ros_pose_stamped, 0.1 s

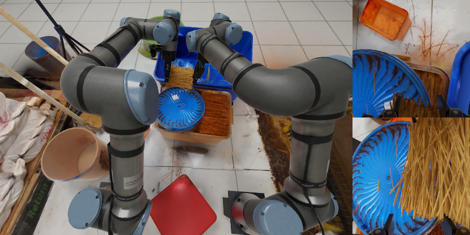R 634 -52 369, -47 33 -82, 87 3 -49, 63. L 650 108 364, -31 13 -94, 95 7 -30, 50. Camera 71 -3 1015, 44 5 -89, 6 -100 -3
right_pose: {position: {x: 0.6337, y: -0.0516, z: 0.3692}, orientation: {x: -0.693, y: -0.655, z: 0.063, w: 0.296}}
right_gripper: {position: 0.0635}
left_pose: {position: {x: 0.6501, y: 0.1076, z: 0.3639}, orientation: {x: -0.678, y: -0.715, z: 0.060, w: 0.158}}
left_gripper: {position: 0.0497}

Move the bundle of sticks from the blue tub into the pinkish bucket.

right_pose: {position: {x: 0.6135, y: -0.0293, z: 0.3708}, orientation: {x: -0.691, y: -0.652, z: 0.067, w: 0.305}}
right_gripper: {position: 0.0636}
left_pose: {position: {x: 0.6307, y: 0.1203, z: 0.3635}, orientation: {x: -0.678, y: -0.713, z: 0.068, w: 0.165}}
left_gripper: {position: 0.0490}
